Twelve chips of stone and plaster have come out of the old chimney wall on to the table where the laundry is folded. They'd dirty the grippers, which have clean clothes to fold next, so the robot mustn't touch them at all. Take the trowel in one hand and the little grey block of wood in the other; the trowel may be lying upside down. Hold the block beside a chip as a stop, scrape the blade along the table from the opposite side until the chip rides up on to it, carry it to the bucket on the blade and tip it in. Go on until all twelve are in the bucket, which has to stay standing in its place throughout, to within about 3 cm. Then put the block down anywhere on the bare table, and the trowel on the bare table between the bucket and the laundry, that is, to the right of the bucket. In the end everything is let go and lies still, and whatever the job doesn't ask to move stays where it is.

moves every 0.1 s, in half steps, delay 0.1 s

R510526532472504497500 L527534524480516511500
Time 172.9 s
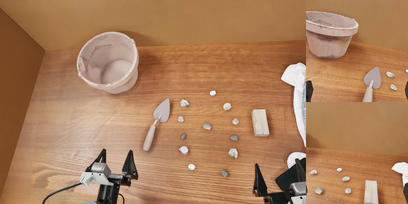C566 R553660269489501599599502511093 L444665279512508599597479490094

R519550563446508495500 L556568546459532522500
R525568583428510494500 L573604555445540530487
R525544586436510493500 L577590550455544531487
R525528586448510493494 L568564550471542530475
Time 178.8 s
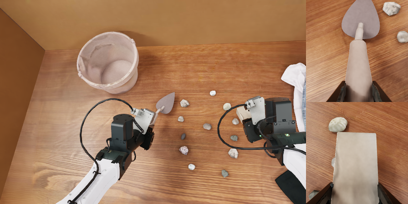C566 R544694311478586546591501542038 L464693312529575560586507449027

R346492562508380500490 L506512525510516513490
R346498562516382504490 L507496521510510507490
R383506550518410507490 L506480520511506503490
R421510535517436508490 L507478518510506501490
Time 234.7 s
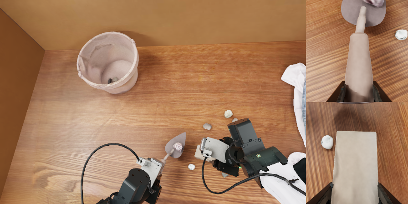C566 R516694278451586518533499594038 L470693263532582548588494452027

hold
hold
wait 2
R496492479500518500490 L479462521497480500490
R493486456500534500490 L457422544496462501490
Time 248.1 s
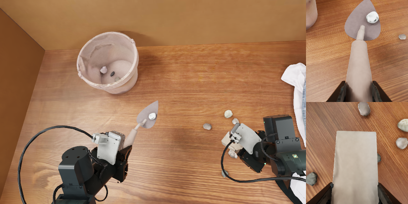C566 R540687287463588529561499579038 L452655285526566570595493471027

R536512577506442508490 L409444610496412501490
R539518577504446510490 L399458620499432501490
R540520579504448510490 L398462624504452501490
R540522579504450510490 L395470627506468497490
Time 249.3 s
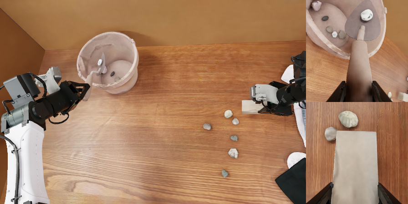C566 R559695319454588508513497599038 L418651328547560565562425524027

R489518492494498511490 L513478510498502434490
R489518489493498513490 L514454494510504499490
R490518490493500513490 L508444483520506548490
R491518492494500511490 L511444466525504586490
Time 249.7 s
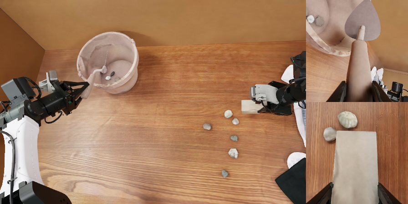C566 R558696319452587508513497599038 L419650328558551564547416525027

R494512492496500507490 L519436455532508610490
R496506493 L555458433528510603490
R497506492 L574496419518508590490
R499506493 L587528414506504576490
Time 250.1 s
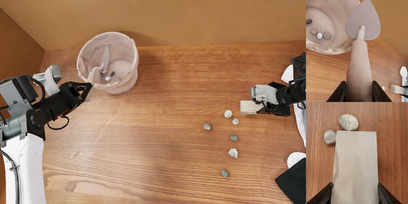C566 R558696319449586508513498599038 L432639319537561570582444505027

R500506492 L587536414503500571490
R501506493 L586534424508498566490
R500506494 L583534433510494564490
R500504497 L579550463509492554490
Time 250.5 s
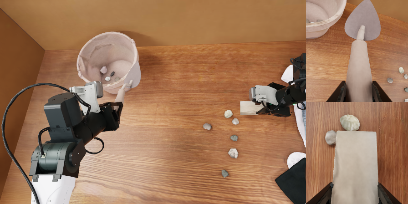C566 R558697318449586507513499599038 L456643304527568568595471491027

L575566489507488544490
L574582511506484537490
L581594521505484532490
L582600522503486531490
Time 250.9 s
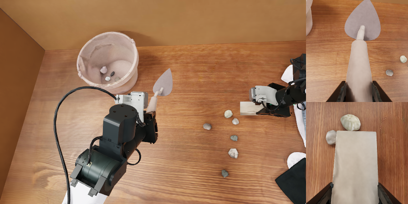C566 R558697318449586507513499599038 L478652303523569569597486481027

L584596521504488530490
L581594509507492530490
L579592499510494530490
L572592481513498530490
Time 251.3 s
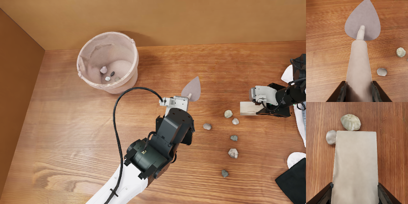C566 R558697318449586507513499599038 L499669303520572566597498474027

L566596467513498530490
L545594463512496528490
L525596463512494525490
L498584476513488521490
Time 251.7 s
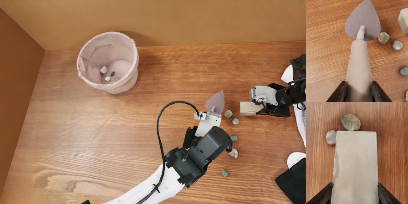C566 R558697318449586507513499599038 L515684296519573565593507465027

L483574483513486515490
L469546495513484513490
L465524502511484511490
L466508506513484510490
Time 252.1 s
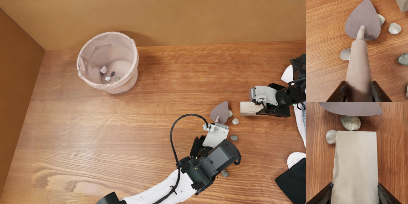C566 R558697318449586507513499599038 L516692293517573566593510465027

L470506507513484510490
L470506507513486510490
L470506507511486508490
L472506506510488510490
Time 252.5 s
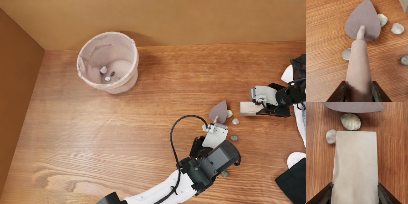C566 R558697318449586507513499599038 L515693293515572567594511467027

L477502506509490508490
L485498507506492506490
L490498504504494504490
L494498503
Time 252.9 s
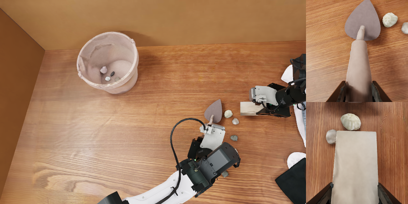C566 R558697318449586507513499599038 L513693294510570570595515472027

hold
hold
hold
hold
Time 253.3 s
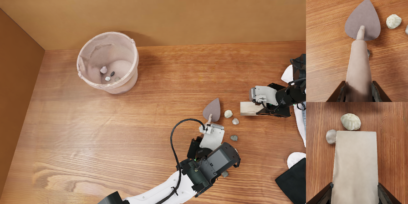C566 R558697318449586507513499599038 L512693294509570571595516472027

hold
hold
hold
R493512501 L506510497
R483526503 L510522493501502499490
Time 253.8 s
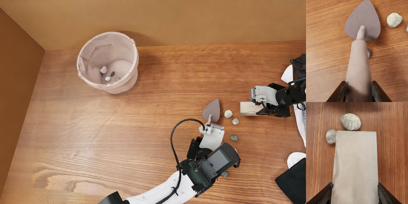C566 R558698318449586507513500599038 L512693293509570571595516472027

R480532503 L510528493
R476530502 L506528494
R480520503 L504528496
R486510503 L508528497
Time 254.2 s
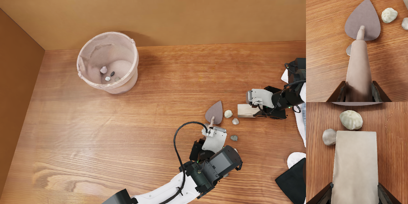C566 R555703318449586506512500599038 L514697293510570570594516471027

R493504504 L507520499
R496500504 L504514499
R496500504 L514510497
R496500504 L525510497
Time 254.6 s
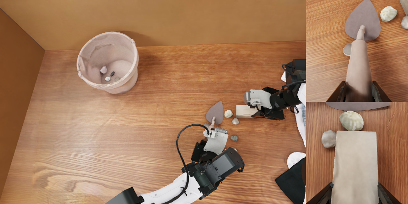C566 R555703318449586506513500599038 L515699292509569572595516473027

R496500504 L535508495
R494500503 L542508494
R496500501 L547506493494504497490
L549504493496506496490
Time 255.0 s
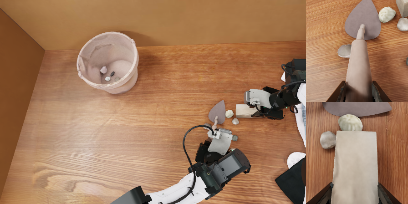C566 R555703318449586507513500599038 L519699292507568573595518474027

L551504491496506496490
L552502490496506496490
L542502491496506496490
L534502494496504496490
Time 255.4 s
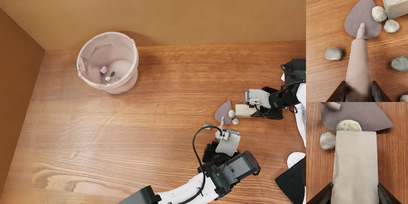C566 R554704318449586507513500599038 L524700292507568573595518474027

R503488500 L521494496494504492490
R506476500 L514488497494506486490
R517462500 L501484499494506480490
R528450503 L490480499493506473490
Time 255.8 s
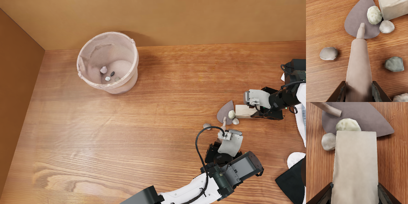C566 R554703316449586503513504599038 L526700291510568572595515473027

R534444514510500501490 L476468499493506468490
R543442519514498500490 L472458503493504462490
R541448518514498500490 L470444507495502468490
R533454518514496500490 L473434507498502476490
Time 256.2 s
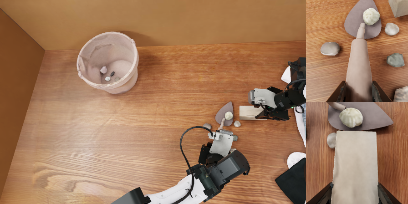C566 R558699316449586503514505599038 L521698291520569569596501472027

R523464517513496498490 L486444506500504483490
R516470515513496498490 L494460506501504487490
R513474515511496500490 L497478503500504492490
R511476514511498500490 L496484501
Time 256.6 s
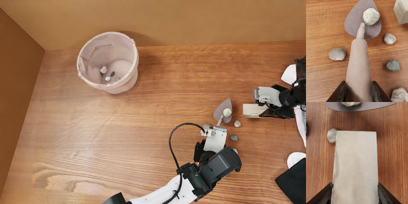C566 R560697316449586503514504599038 L520694291524568569596496472027

R513476515511498500490 L496480504
R511476514510498499490 L497478506
R511476514508498500490 L497478506
R506482508506498500490 L501482504
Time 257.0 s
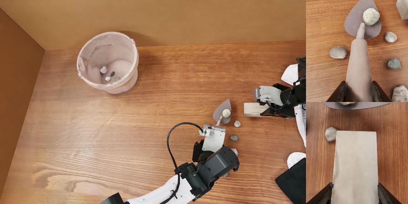C566 R561696317449586505513502599038 L519692291525568569596494471027

R501490504 L501492501
R499496501
R497496500
hold
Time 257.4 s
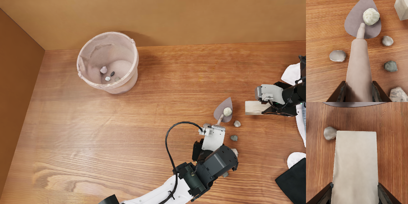C566 R561695318449586506512500599038 L519691291526568569595493470027

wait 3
R500490480500514500490 L456470505499490501490
R498484459500528500490 L411440511499482501490
R497476438499540501490 L381412518500476500490
R497468432496548501490 L379400524503474497490
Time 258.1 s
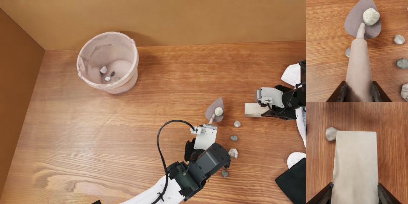C566 R561694313450586512520497598038 L507684293520569569597494478027

R497476432493550504490 L380410522500474500490
R494492429490552504490 L379420518496476501490
R495508428489552506490 L384418521497478500490
R494516427487554504490 L393402526500480497490
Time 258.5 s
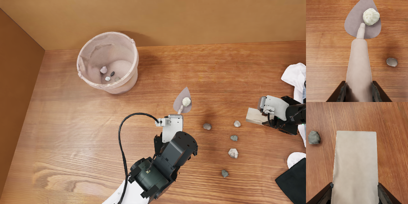C566 R560691304454585526541495591038 L483672295506572569600497495027

R497524435487550504490 L398388535504482496490
R498530442487544502490 L398386538504482496490
R501540459487532502490 L396402546504488496490
R501546470489522500490 L396418552504492496490
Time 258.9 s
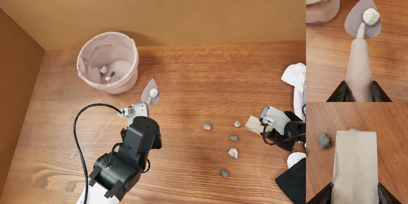C566 R559694297458584534559497580038 L459655302495571570599495512027

R503536480492514500490 L396440563501500496490
R501526482490510499490 L399454572500506494490
R501520484493508499490 L402470586499512493490
R503518486494506497490 L405486591497516492490
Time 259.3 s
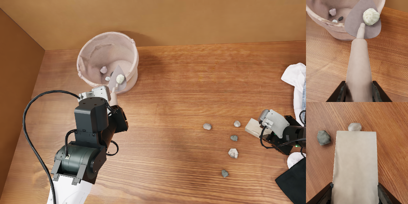C566 R559695297459584534562499579038 L438648311491571570598493519027

R501518484494506497490 L429490584495518465490
R501518484494504497490 L453482577497518441490
R503512489494504497490 L482482564496516407490
R501506496 L502484555495514383490
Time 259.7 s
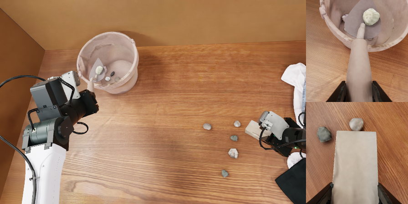C566 R559697295460586533563500578038 L421649321505574567594474521027

L515490548495512366490
L520488548495508357490
L527484538495508374490
L531476528498510394490
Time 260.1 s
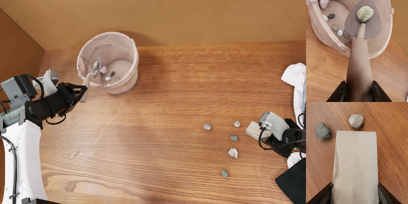C566 R560698295461586532564500577038 L416653328545562564562427527027

L535458510505512449490
L530444498513514496490
L527436484522514546490
L524426470532516585490
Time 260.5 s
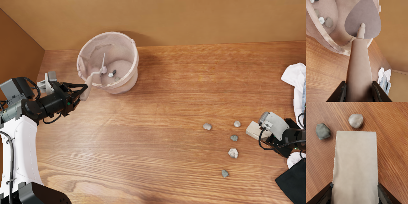C566 R560698295461586532564500577038 L417651327553557563554421527027

L556434449533526594490
L580466430528532589490
L600508421515534576490
L607530417509536568490
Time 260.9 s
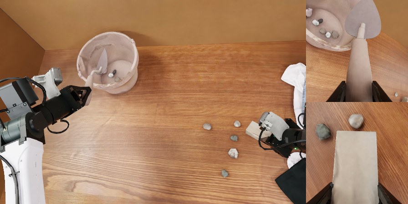C566 R560698295461586532564500577038 L430641316532565568588452504027

L613534426508536561490
L614532435510536558490
L616546468512536545490
L614566492507532535490
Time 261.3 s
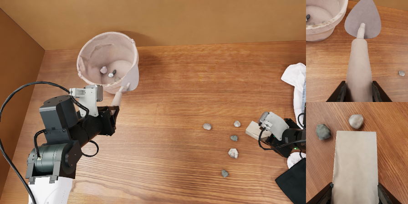C566 R560698295461586532564500577038 L452644304528568567596481480027

L616586513503530528490
L619596519499530524490
L623602526497532523490
L626606523497534523490
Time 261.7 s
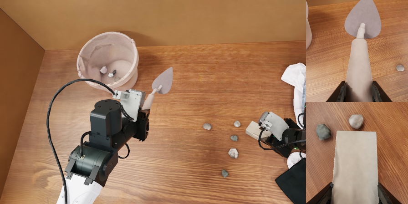C566 R560698295461586532564500577038 L473655307532567566592495461027

L623606509499536524490
L620610495499540524490
L614616472500544525490
L611622458502546527490
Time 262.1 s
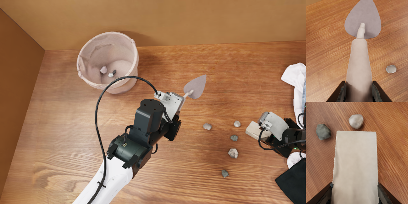C566 R560698295461586532564500577038 L496671307540568561580507440027

L594620450500542525490
L577614453500536523490
L548602463499522518490
L531594469496512513490
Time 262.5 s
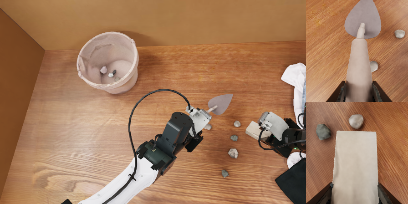C566 R560698295461586532564500577038 L507684302545570556568514428027

L515570479494506509490
L508548486493504507490
L507530490494504506490
L508524491496504504490
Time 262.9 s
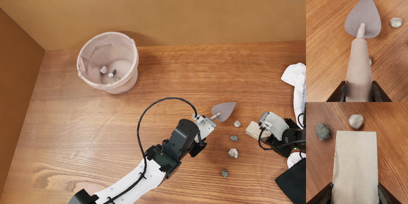C566 R560698295461586532564500577038 L508690300544571555566516427027

L510524490496504504490
L510524490494502503490
L507522490494502503490
L506514494
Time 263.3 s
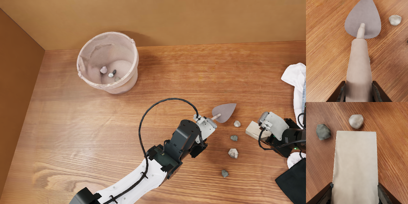C566 R560698295461586532564500577038 L509692299543572554565516426027

L503506497
hold
hold
hold
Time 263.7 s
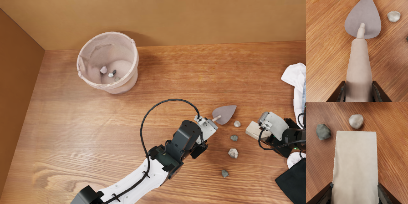C566 R560698295461586532564500577038 L509693299543573553565516426027

R490512507 L503512497
R477524514 L506524494500500497490
R475534512 L504530490
R479546502492504503490 L500534486
R491548494486506503490 L503530486
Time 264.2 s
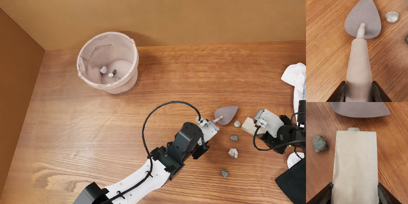C566 R556698299461584537562494578038 L510697298545572553564516425027

R497546489484506502490 L507528490
R501536490487504502490 L503522491
R503532491489504500490 L499514493
R503530491489504500490 L501512487
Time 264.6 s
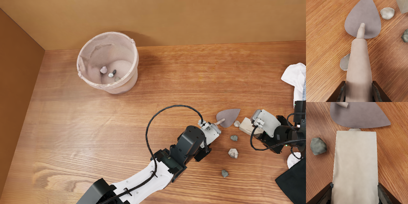C566 R555700299460584536563496578038 L512699297545571554564515425027

R503530491489504500490 L510512482
R503530491489504500490 L515512479
R503530491489504500490 L517512477
R503522491492502500490 L517510477
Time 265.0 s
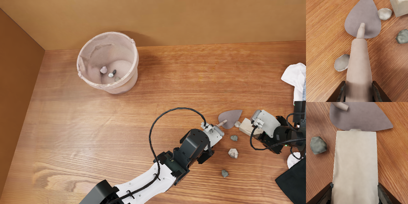C566 R555702298460585534563499577038 L515699295545571555565516426027

R503512494 L520510477
R503506497 L520508477
R501504499 L521508479
L515506484
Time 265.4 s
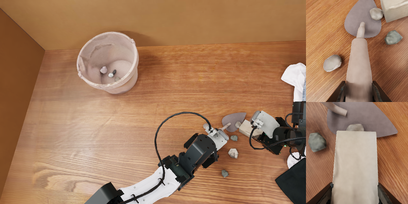C566 R555704298460586533564500577038 L518699292544571555565517426027

L513506490
R503488497 L506498497494500497490
R504476496 L503492500491500494490
R514464491 L494486506489502489490
